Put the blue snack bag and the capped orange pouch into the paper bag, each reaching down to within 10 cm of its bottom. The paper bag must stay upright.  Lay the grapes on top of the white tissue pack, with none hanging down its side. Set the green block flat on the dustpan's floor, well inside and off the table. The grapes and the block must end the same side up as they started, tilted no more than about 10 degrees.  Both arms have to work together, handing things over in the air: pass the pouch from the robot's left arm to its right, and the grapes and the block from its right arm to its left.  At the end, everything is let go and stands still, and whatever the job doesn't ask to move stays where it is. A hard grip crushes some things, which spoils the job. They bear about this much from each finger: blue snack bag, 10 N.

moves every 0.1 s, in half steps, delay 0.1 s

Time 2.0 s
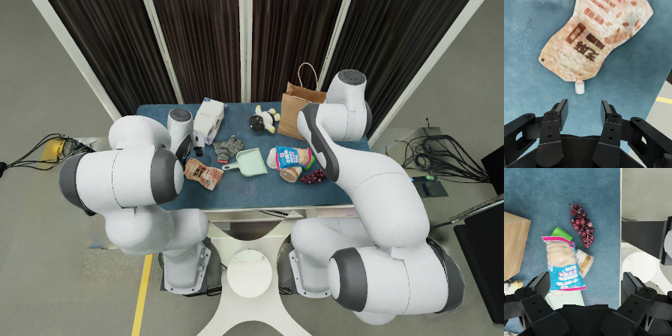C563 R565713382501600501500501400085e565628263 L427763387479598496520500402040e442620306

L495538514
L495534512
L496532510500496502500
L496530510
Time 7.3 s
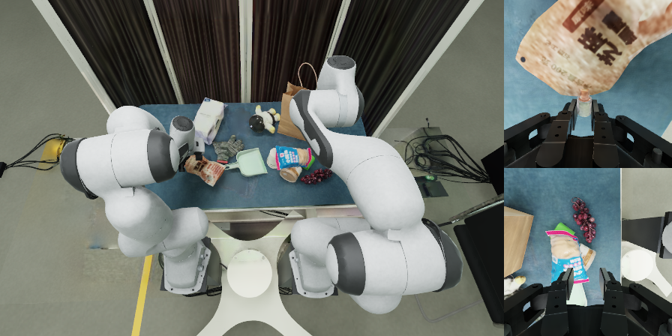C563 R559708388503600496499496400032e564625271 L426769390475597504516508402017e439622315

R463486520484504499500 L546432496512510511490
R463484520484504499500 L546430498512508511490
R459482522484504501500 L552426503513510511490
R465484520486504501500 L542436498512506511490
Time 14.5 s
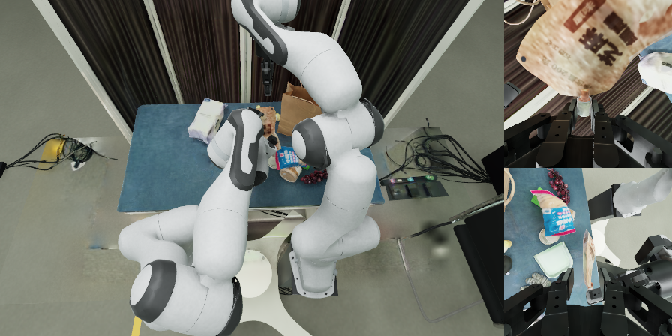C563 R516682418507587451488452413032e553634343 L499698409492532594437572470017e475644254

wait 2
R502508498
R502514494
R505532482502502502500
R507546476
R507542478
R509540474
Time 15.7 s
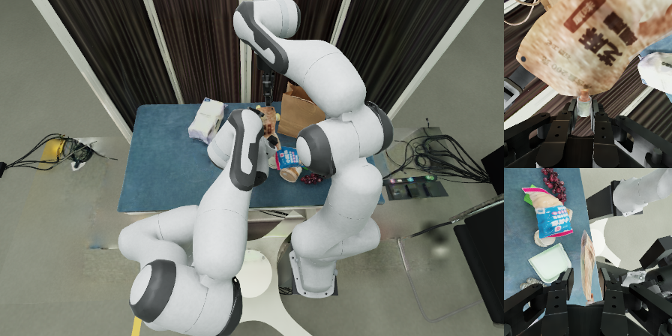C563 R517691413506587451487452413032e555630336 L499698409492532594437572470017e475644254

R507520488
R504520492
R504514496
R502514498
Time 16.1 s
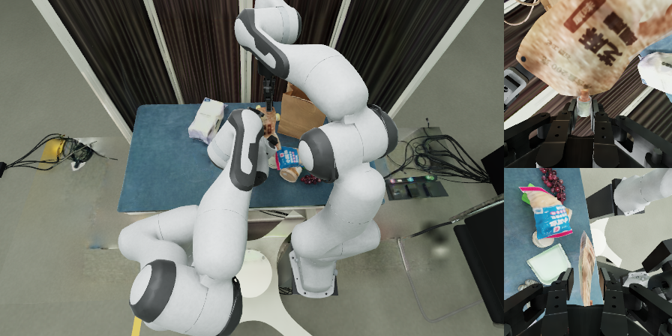C563 R518694410506587451486453413032e556628332 L499698409492532594437572470017e475644254

R502514500
R502510502
R502508504
R502504506
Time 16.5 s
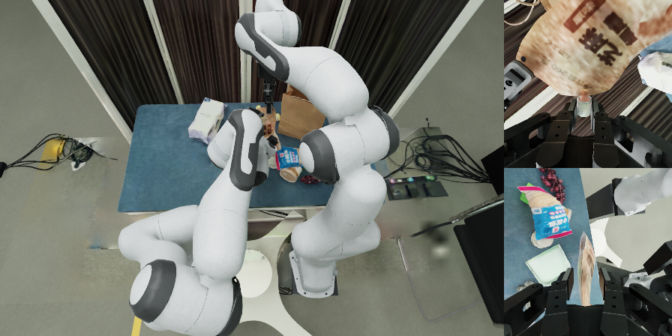C563 R518696409506587451486453413032e556627331 L499698409492532594437572470017e475644254

R500502508
R500500508
R500500508
R500500508502496502468
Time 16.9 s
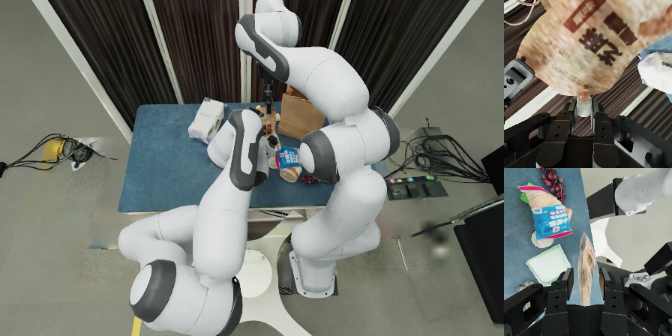C563 R518696409506588452487453413032e556627331 L499698409492532594437572470017e475644254

R500500504502498502468
R500500502500498500471
R500500502500500500481
R500500500500500500490
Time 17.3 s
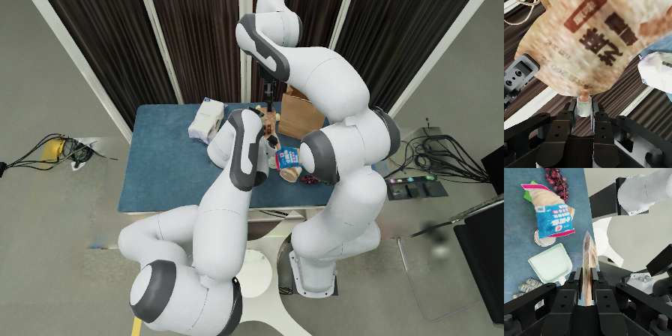C563 R518696410505588453488454412008e556627331 L499698409492532594437572470017e475645254

R498500498500500500495
R498500498500500498494
R498500498500500498494
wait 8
L502502500500500500524
L502500500500500500524
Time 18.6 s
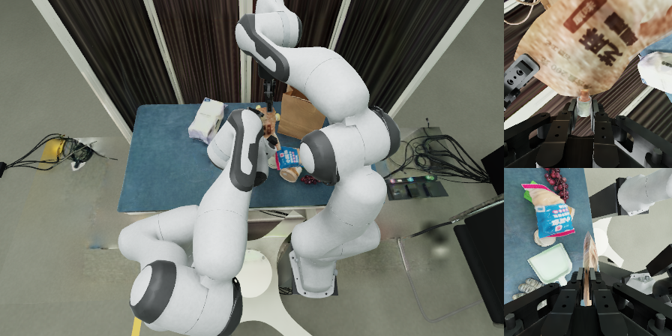C563 R518696410505588453488454412006e556627331 L499698408492532594437572470017e475645254

L502500500500500500524
L502500500500502500515
R506498502 L502498494500502500507
R508498504 L500496490e474492493
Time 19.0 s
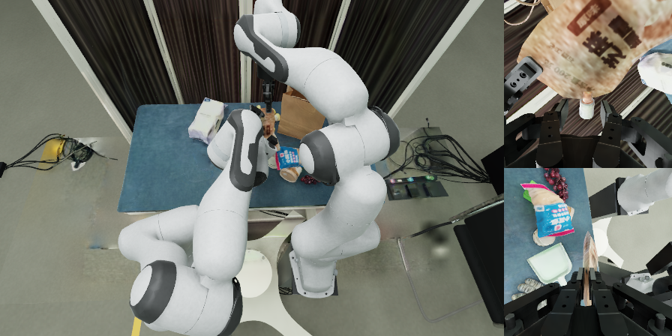C563 R517696409506588453488454412006e556627331 L499698408493532594438572470040e474645253

R509492516502502502494 L502486462e423486468
R511486529506504502494 L501478434
R511486529506504504494 L499486438
R511474553512508505494 L495496438
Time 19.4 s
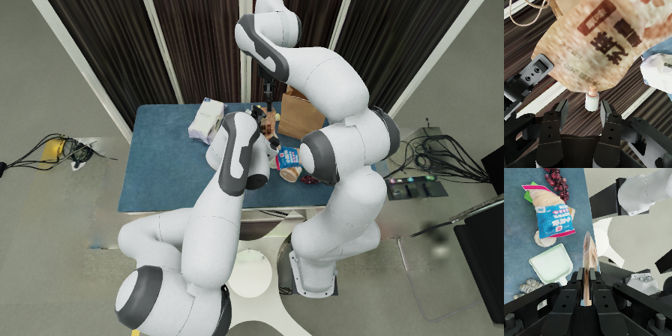C563 R518696410506588454488455412006e556627331 L501694404494531595438573472040e467644250

R514466573518510507494 L489500445498496504500
R514460585522512507494 L484498453498496506500
R515458597524512509494 L486498467500496504500
R515458601524512509494 L485500479
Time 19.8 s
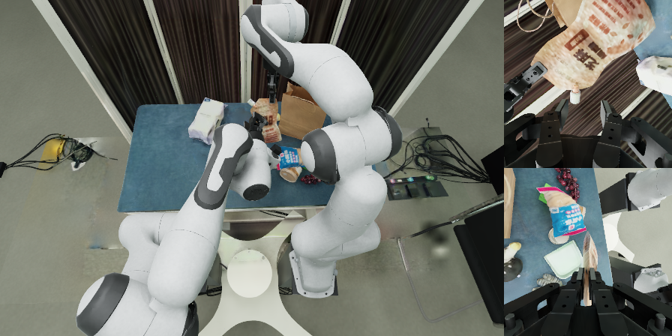C563 R521691418501592462484462409006e557627331 L502693396495532594438573471040e453643245

R515460607522514509494 L484502491500496504500e472496499
R508472586516510507494 L482504499500494504500e480492505
R508474588516510507494 L486504499500496504500
R505474594518510507494 L488506499
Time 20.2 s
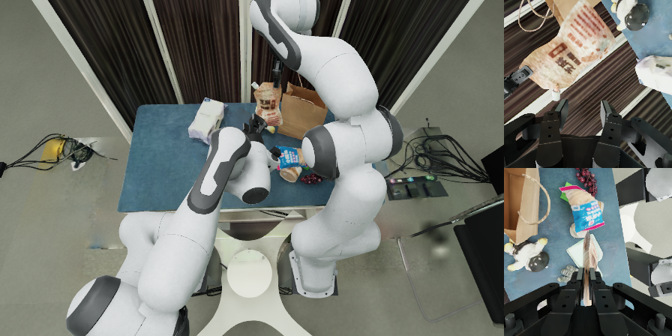C563 R524685429497596472480472406006e558628333 L501693394494532595438573471040e449644244

R509468605522512509494 L494506500
R508474586516510507494 L496506500
R514470587518512509494
R518468591518512509494 Le489486512
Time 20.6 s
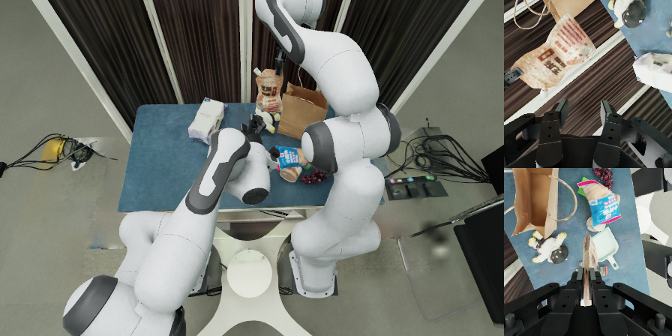C563 R526680440493598482476481405006e558630337 L500693394493532594437572471040e448643244

R520468593520512509494 Le489488512
R536468588520512509494
R550470583521512511494 L506498502
R541480564516510509494 L506496502
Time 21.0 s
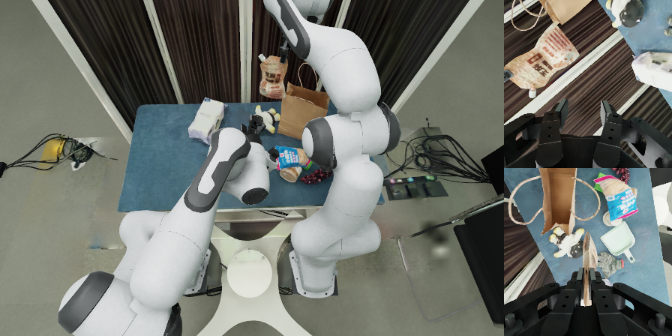C563 R531675450490599493470490405006e560631339 L499694394493533594436571470040e446642245

R554488543514506509494 L504494502
R563492525510504508494 L504494502
R559496515510502508494 L502496502
R570500497508500508494 Le492492508
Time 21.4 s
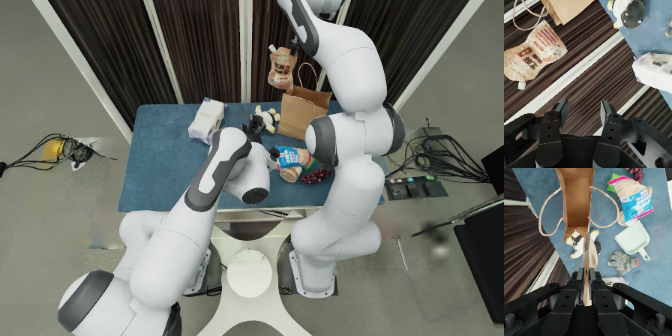C563 R540672456489599500465496406006e562631339 L500694394493532594437572471040e446642245

R577504484506498508494 Le490492510
R581506472506498508494
R561506475504498506494
R561508473506498506494
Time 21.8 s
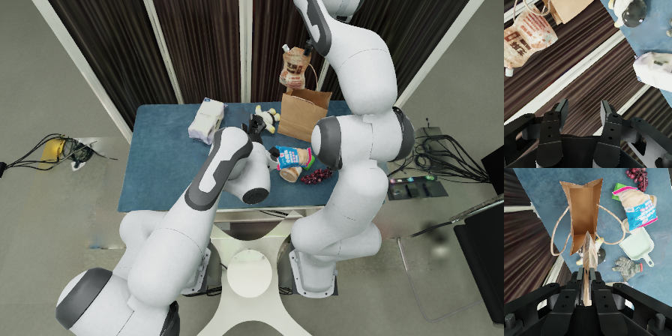C563 R552672455488599502464497407006e565629336 L500693394493532594437572471040e445641246

R559508473506498506494
R561510473506496506494
R559510475506498506494
R551508480506498506494
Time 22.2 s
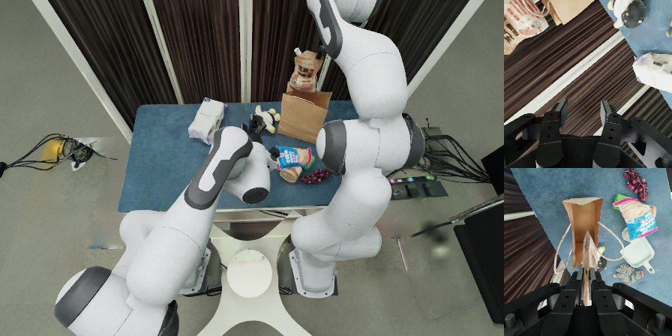C563 R562673451487599503463498407006e566627330 L500694395493532594437572471040e445641247

R539508484506498506494 Le488494507
R529506487504496506494 Le488492507
R520506491504496506494
R516504495504496506494
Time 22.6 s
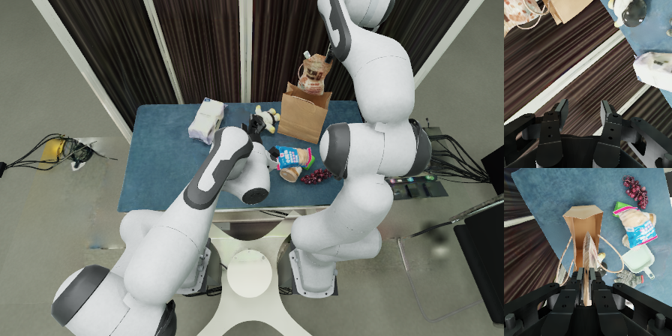C563 R570674448487599504463499407006e568625327 L500693394493532594437572471040e444640247

R514504497504496506494
R514502499506496506494
R516502499506496506494
R514502499506496506494
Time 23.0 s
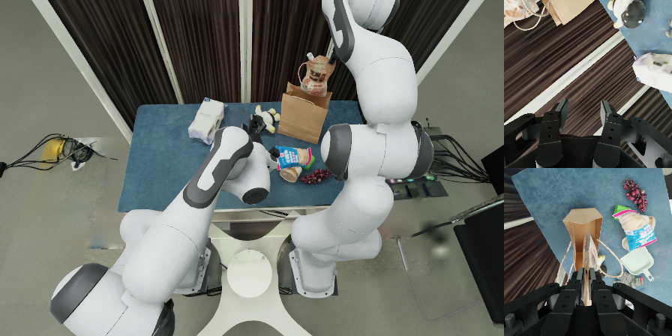C563 R573674447487599504463499407006e568625326 L500694394493532594437572471040e443640247

R510502500504496506494
R504502502504498506494 Le494496506
R498502504504498506494 Le494496506
R496502506504496506494
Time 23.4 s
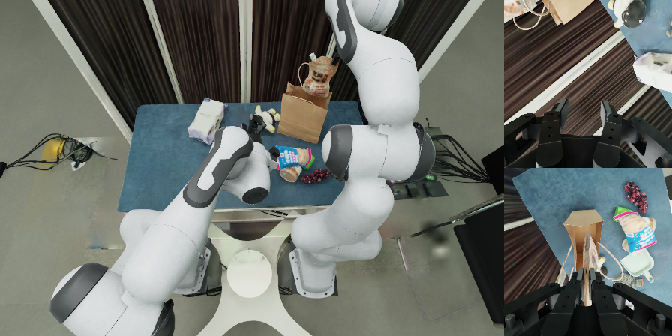C563 R574674446487599504463499407006e568625325 L500693395493532594437572471040e443640248

R496500506504496506494
R498500506504496506494
R500500504
hold
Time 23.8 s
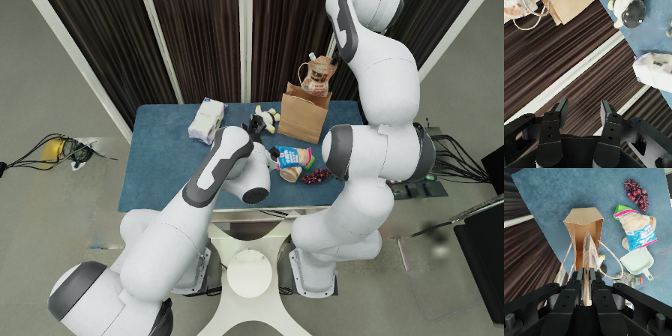C563 R574674446485599505464499407006e568625325 L500693394493532594437572471040e443639248

hold
hold
hold
hold
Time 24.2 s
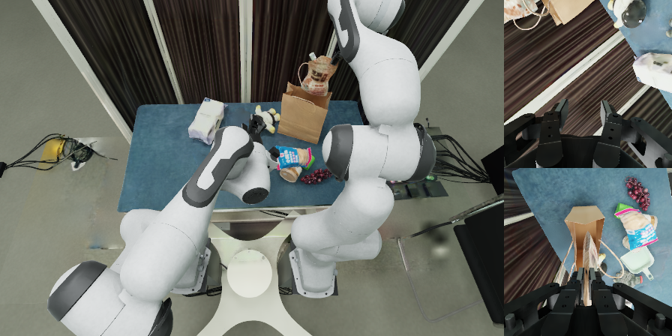C563 R574674447484598506464500407006e569624325 L500693394493532594437572471040e442639248

R498514500
R498530500
R496558502
R496580500
R494588500498500498494
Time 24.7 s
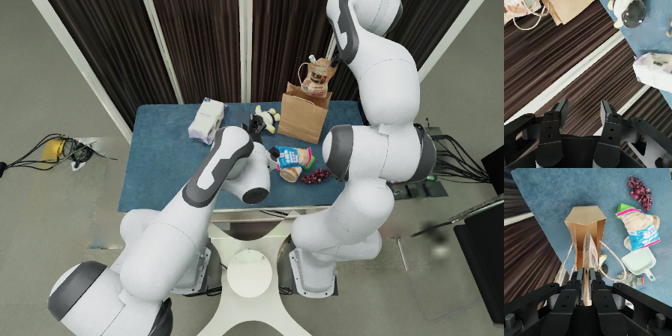C563 R574679447484598506464500407006e568624324 L500693394493532594437572471040e442639248

R494594498
R492594498
R492596498
R492570498
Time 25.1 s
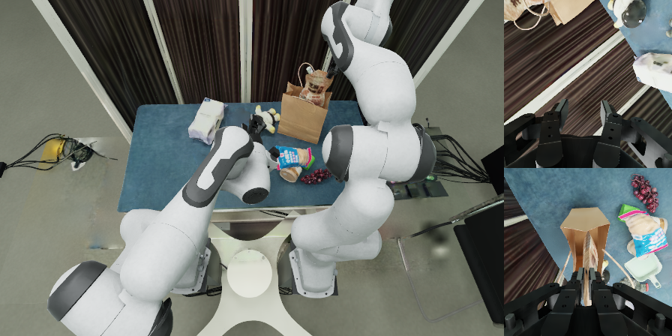C563 R575693447484599506464499407006e568624324 L500693394493532594437572471040e442639248

R492570500
R492574502
R490586504
R490570504
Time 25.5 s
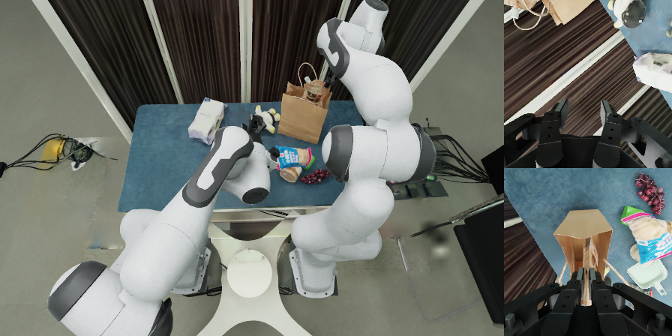C563 R575704446484599506464500407006e568624324 L500693394493532594437572471040e442639248

R490576506
R492580508
R492590510
R492594510
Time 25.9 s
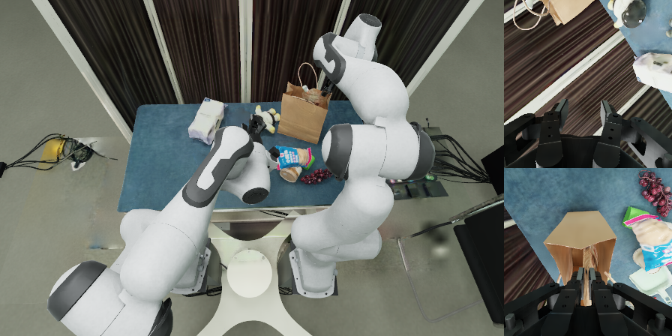C563 R575715445485599506464500407006e568625326 L500693394493532594437572471040e442639248

R492588510
R491576512
R491550512
R491538514
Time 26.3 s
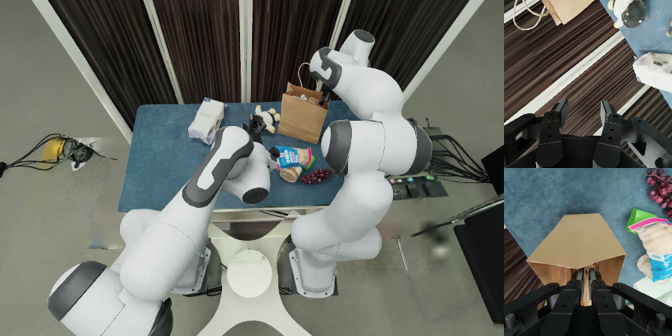C563 R575728445485599506463500407006e569626329 L500693394493532594437572471040e442639248

R491532514
R493530514
R493530512
R493530512
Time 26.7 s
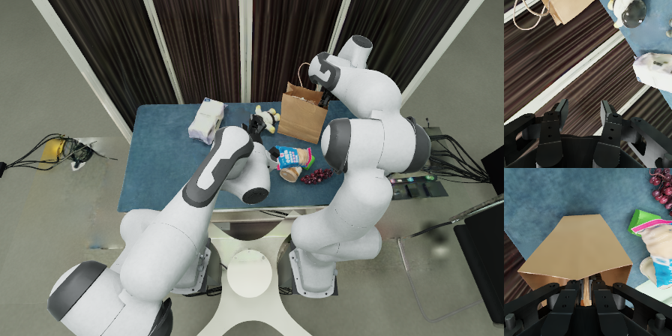C563 R575732445485599506463500407006e569627331 L500693394493532594437572471040e442639248

R493528514
R493526514
R493526514
R493522514
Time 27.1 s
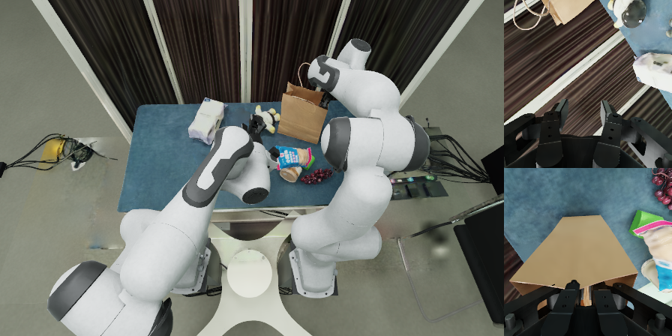C563 R575735445485599506463500407006e569627332 L500693394493532594437572471040e442639248

R491518512
R491512512
R491510512
R491508512
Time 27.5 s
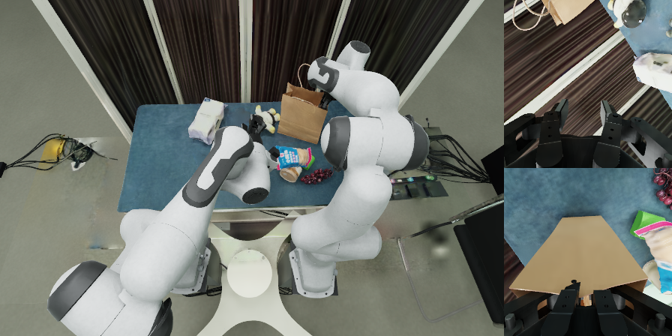C563 R575737445485599506463500407006e569628332 L500693394493532594437572471040e442639248

R491508512
R491506512
R493504512
R495502512
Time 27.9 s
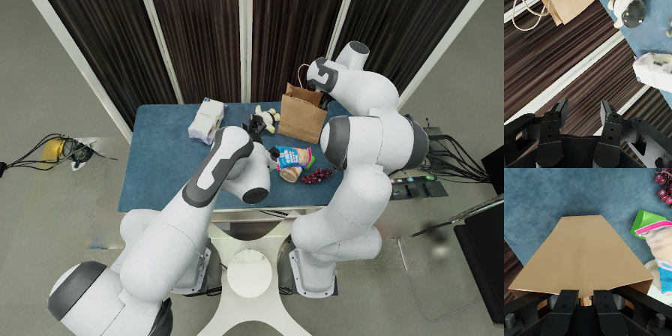C563 R575737445485599506464500407006e569628333 L500693394493532594437572471040e442639248

R500498510
R502498506
hold
hold
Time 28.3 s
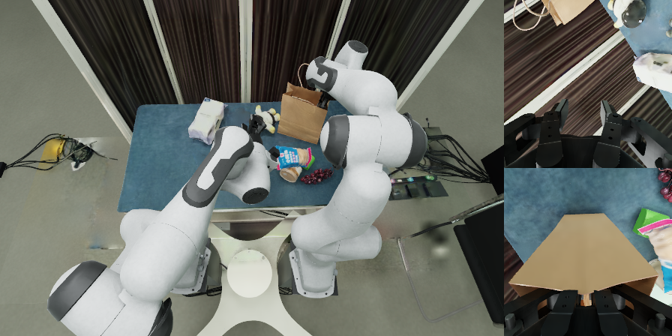C563 R574738447485599506464500407006e569628334 L500693394493532594437572471040e442639248

R500498496
R500498496
R500498496
R500498496
R500498496
R500498496
R500498496
R500498496
R500498496
hold
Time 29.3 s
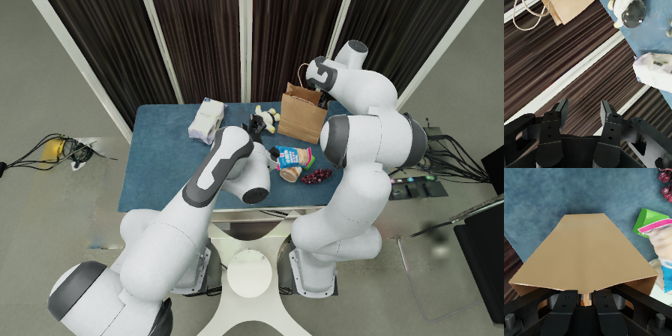C563 R574738447485599506464500407006e569629334 L500693394493532594437572471040e442639248

hold
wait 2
R502498498500500498514 L498504502496498496540
R502498498500500498508 L496508504494498492540
R502498498500500498507 L491520512485494483537
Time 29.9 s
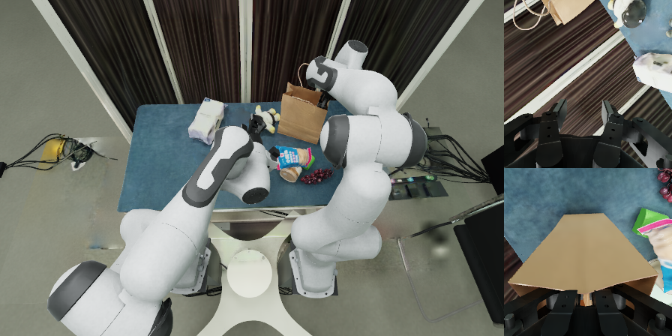C563 R574738447484599505465499406011e569628334 L500693395493532594438572470048e442639248

R502498498 L487534515475492473528
R502482496 L485548521468492464520
R500464496 L487556523462492460511
R500438494 L489556521464494462500
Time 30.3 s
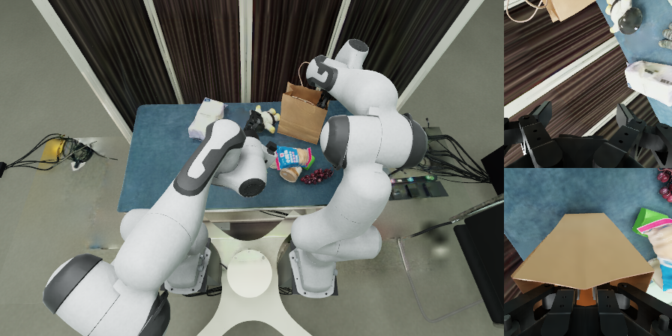C563 R574736447484599506465500406014e569628333 L497696397493541591448577462079e441636252

R502416494500498500500 L493552518466496464500
R502406492 L499546516469498468500e479464561
R507416470502496504540 L497544516468498466500
R511430448504494510540 L497546518466496462500
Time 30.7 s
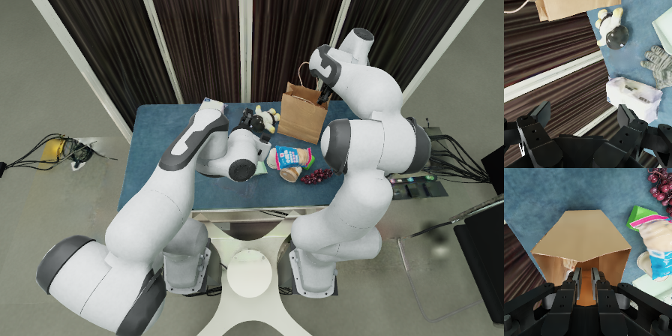C563 R574724446483598506465499406015e569626329 L493703400496555584464577448080e439631260

R514466425503490518540 L497544520468498462500
R515496407505488522540 L499540520470498464500
R515520395505486524540 L499536520474498467500
R513532391505486526540 L501532518475498469500
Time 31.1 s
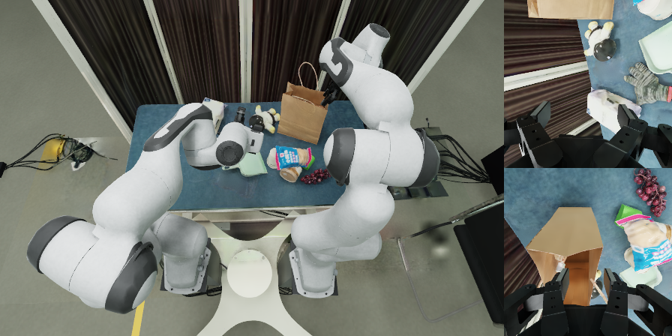C563 R575716438475597506469498405046e569623320 L490709403503567574480573435080e434627269

R509534388507486526534 L503528518477500469500
R509532390509486526526 L503526518477500469500
R506524418507488518517 L505516514483502475500
R502528422507488522509 L503516518483500473500
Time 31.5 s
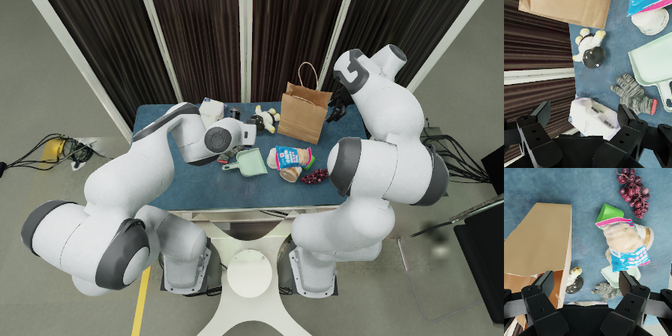C563 R578720423462592505475495403080e569621312 L488714405510574566492567426080e430624277

R500534422509486526500 L503518520481498469500
R499536430509486526500 L503514522483498471500
R501552432509484530500 L499520526480498467500
R497562438510482537500 L497524530478496463500
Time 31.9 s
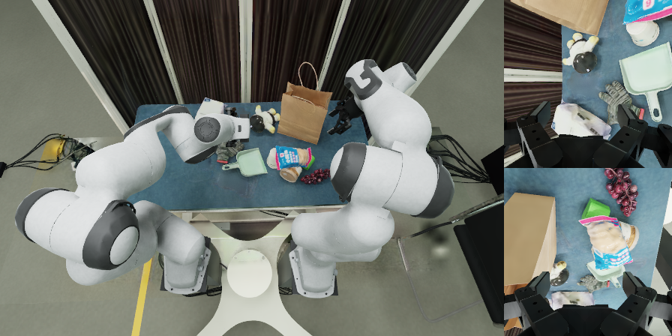C563 R578724413450587505482495402085e570621308 L487719406518580558502558419080e424623284

R490580453512480543500 L494526536474494459500
R487596471512478547500 L490528540474492457500
R487610489510478547500 L488526541474492457500
R486618501508476546500 L488524543474490457500
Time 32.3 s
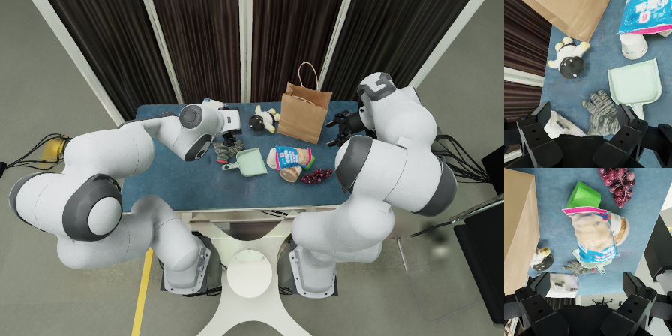C563 R576732405432573503492497400085e573622313 L485725409531584545515543411080e415624295

R494592510506482532500 L494510536484492467500
R497592516506482534500 L494508532484492467500
R495588518508482536500 L493506530482492465500
R499570518507486530500 L495500524485494469500
